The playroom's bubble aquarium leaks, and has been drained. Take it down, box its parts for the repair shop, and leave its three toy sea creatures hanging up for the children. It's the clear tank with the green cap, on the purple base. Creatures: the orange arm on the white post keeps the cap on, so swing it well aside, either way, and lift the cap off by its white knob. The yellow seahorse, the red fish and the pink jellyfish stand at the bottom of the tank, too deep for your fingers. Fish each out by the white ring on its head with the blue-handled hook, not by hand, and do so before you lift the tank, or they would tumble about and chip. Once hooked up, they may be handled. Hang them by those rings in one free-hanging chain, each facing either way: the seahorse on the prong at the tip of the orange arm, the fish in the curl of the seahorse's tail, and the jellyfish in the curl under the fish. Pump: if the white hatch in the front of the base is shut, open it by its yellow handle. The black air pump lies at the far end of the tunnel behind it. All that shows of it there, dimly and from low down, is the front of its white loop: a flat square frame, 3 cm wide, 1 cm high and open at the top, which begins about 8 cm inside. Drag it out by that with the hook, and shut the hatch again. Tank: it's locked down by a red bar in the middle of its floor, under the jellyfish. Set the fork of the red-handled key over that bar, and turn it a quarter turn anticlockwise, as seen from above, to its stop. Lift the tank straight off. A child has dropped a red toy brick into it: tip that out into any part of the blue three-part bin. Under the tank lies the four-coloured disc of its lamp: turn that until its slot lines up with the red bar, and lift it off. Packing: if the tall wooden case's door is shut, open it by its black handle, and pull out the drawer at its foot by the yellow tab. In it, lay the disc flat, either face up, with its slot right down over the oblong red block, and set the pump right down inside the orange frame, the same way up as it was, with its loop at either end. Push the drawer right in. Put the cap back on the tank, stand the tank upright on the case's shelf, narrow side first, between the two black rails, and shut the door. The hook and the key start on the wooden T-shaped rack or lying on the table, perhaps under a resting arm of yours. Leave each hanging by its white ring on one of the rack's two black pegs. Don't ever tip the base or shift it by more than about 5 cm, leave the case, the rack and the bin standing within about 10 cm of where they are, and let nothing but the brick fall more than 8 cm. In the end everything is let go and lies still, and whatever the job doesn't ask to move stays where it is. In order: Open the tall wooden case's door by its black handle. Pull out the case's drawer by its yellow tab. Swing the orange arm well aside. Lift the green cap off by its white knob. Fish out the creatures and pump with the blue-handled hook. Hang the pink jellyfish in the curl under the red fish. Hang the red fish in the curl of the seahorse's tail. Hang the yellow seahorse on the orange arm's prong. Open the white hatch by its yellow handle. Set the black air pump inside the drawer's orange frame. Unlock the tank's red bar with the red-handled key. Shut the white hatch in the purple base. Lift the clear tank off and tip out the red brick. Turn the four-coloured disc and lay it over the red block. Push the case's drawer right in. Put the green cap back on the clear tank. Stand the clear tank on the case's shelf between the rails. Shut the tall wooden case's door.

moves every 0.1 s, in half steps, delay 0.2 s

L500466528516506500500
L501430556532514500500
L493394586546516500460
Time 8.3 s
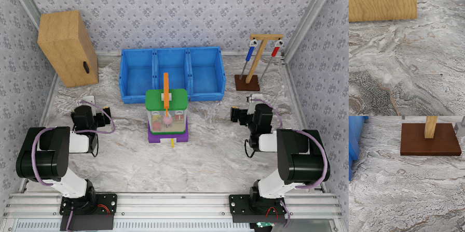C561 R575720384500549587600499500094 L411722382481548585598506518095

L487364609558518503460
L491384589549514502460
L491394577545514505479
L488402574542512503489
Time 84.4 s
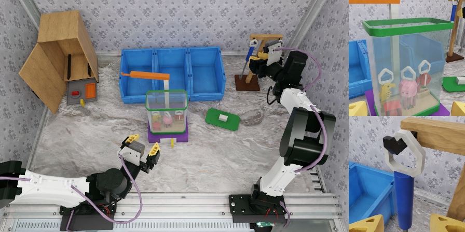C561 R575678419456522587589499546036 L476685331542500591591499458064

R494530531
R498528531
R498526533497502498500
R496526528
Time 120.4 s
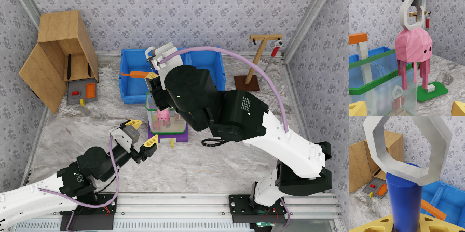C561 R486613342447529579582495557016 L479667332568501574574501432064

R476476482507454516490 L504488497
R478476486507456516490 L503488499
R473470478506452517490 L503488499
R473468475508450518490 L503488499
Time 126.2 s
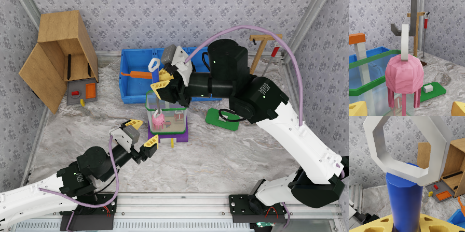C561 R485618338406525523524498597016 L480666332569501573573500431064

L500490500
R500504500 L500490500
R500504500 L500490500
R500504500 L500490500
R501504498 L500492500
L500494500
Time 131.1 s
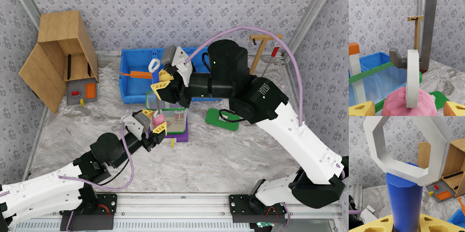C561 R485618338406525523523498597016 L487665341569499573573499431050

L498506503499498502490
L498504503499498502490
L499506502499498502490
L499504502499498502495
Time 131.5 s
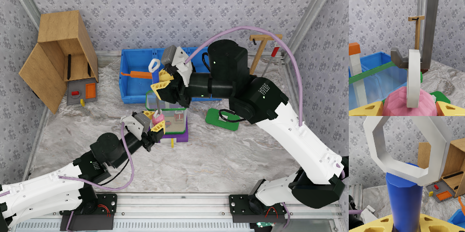C561 R485618338406525523523498597016 L487665341569499573573499431038

L499504502499498502495
L499504502499498502495
L498504503501498503505
L498504503
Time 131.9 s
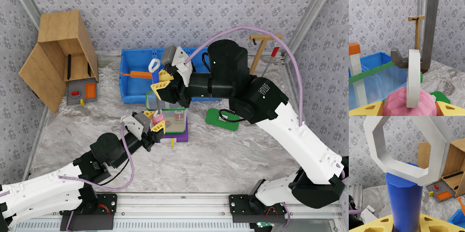C561 R485618338406525523523498597016 L487665341569499573573499431038

L498506503
L499504502
L500504500
L500504500
L499506502
L498506503
L498504503
L499504502
L500504500
L499506502
L498506503
L499482502504498497500
L502458501506500494500
L502448501507500492500
L501438503509500489500
L501452503507500492500
L502472501
L500484500503500499500
L500488500
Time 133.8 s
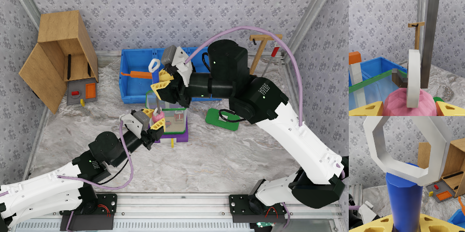C561 R485618338406525523523498597016 L487662341569497573573499431038

L500488500
L500488500
L500488500
L500488500
L500488500
L500488500
L500488500
L500488500
L500488500
L500488500
L500488500
L500488500
L500490500
L490490510501488498500
L479490518501480498500
L472490526501476498500
L477490521501480498500
L479490518501480498500
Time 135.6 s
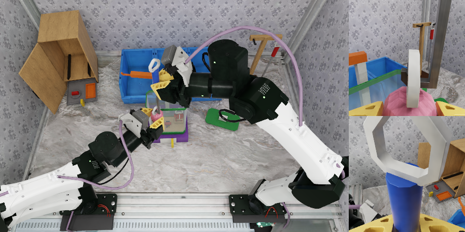C561 R485618338406525523523498597016 L486662342565497576576498435038

L480490516501482498500
L477492517501482498500
L478492515501482498500
L481492514501484498500
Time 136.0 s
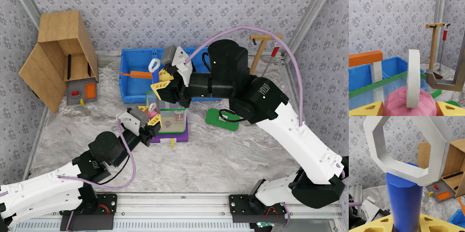C561 R485618338406525523523498597016 L483662345559497581581498441038

L489492508501490498500
L495492504501496498500
L500490500
L499490502
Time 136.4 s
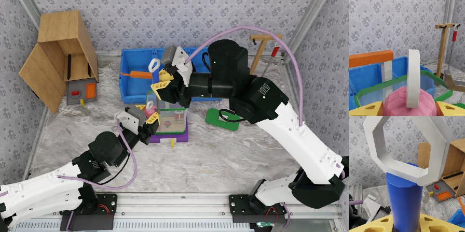C561 R485618338406525523523498597016 L481662346554497584584498446038

L500490500
L499490502
L499492502
L499490502
L500492500
L500492500
L499490502
L499490502
L499492502
L499492502
L499492502
R504500518499518502490 L475500495503482495500
R510500535499534502490 L450508490505466491500
R515502543500544504490 L439530475504460489500
R516506541498546503490 L434560467500458491500
R517510535498544503490 L435576464498458495500
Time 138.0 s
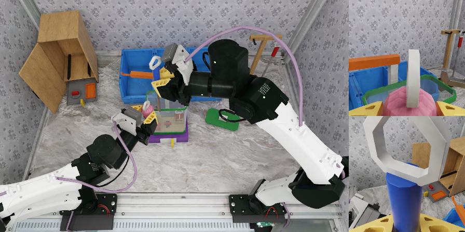C561 R485618341408525530530498595016 L478660345548493587587495452038

R514508528496534503490 L445560476499464497500
R517512528495536504490 L456560476496470503500
R517514528495536504490 L466566471494476506500
R518518526495540504490 L479586460493484512500
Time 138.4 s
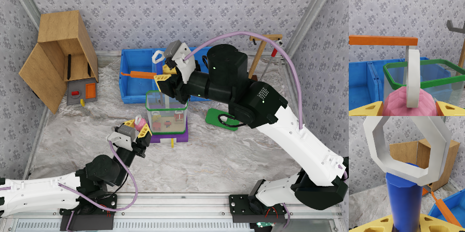C561 R487618346414524546546497589016 L471669338535491593593491465038

R515512522498532503490 L482576471494486515500
R519514527498538503490 L486576476497490521500
R523516533497546505490 L489572475498494524500
R522522538495552504490 L497558480498498520500
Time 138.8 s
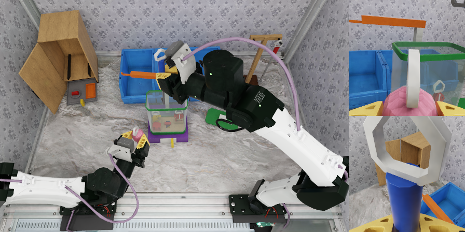C561 R489620349422524557558498581016 L469677332529493595595491470038

R525526541495556504490 L501534489498500515500
R525528546496558503490 L498518499500498509500
R520536550495560502490 L497514498500500509500
R518536549495560502490 L498516499500500509500
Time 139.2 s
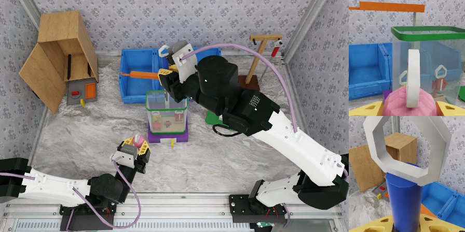C561 R491620353434523572574499567016 L470683330529496595595496470038

R520530546496560503490 L498518499500500512500
R523516541497560505490 L499520497500500512500
R525504537501558507490 L499520497500500512500
R515518534501550510490 L501520498499500513500
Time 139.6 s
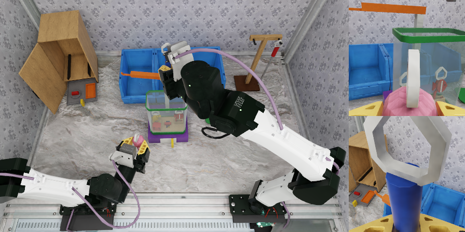C561 R493625359455525586588499547016 L469682330529495596595494471038

R504544530501544507490 L501522498499500513500
R504570518500532504490 L501522498500500516500
R505594507499522502490 L501522498500500516500
R511608497498514499490 L501524498500500516500
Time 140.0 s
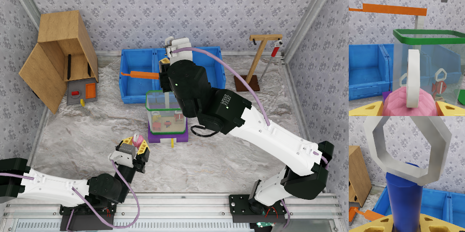C561 R495625364472521594596504528016 L469682330529495596595493471038

R519592486501510503490 L501524498500500516500
R530568475505508507490 L501524498500500516500
R535558471506508510490 L501522498501500514500
R526536478507508508490 L501522498501500514500
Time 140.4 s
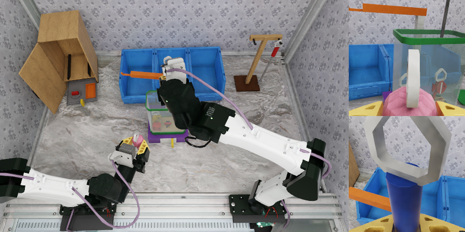C561 R495644365477526594597499524016 L469682330529495596595493471038

R516540484505508503490 L499520497499500513500
R510548487504508497490 L499518497500502512500
R504562489504506489490 L499518497500502512500
R500562491502506485490 L499520497500502512500
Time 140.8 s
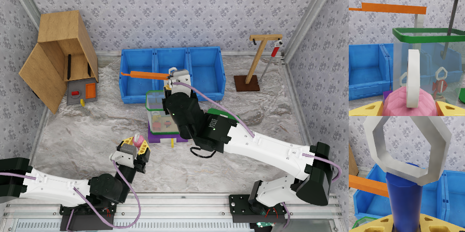C561 R497651362477523595597500523016 L470682330528495596596495471038

R499548493503506486490 L499520497499502513500
R498546495502506485490 L499520497499502513500
R498554495501506482490 L499520497499502513500
R498558495499506481490 L501522498499502513500
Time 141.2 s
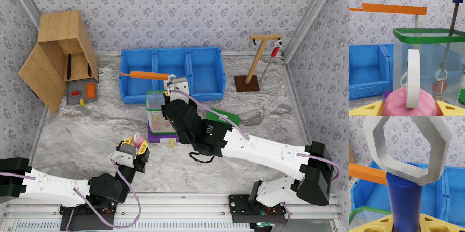C561 R497657362478523595597498523016 L469682330528495596596494471038

R498556495499506481490 L502522497499502513500
R500552496498506483490 L501522498499502513500
R501548494498506483490 L501522498499502513500
R503538495498504487490 L502522497499502513500
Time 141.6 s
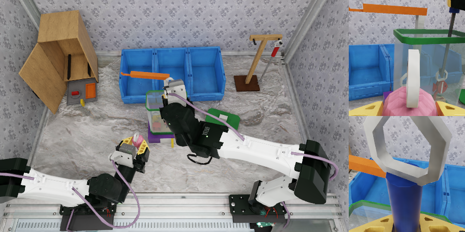C561 R495660362479523595597495523016 L469682330528495596596494471038

R505530496497502489490 L501522498499502513500
R506528497497502489490 L501522498499502513500
R506530494497502489490 L501522498499502513500
R506530494497502489490 L501522498499502513500
R506530494497502489490 L502522497499502513500
R506528494497502489490 L501520498500502512500
